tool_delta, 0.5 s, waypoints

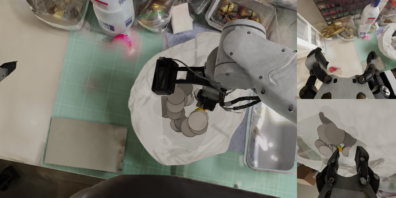R 117 1000 190, -16 98 -8, 17 11 98, 50. L -290 797 234, 35 56 75, 90 0 -43, 120. Camera 1030, 0 98 18, 100 0 0

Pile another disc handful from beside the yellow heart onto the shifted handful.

R499500501500499500484
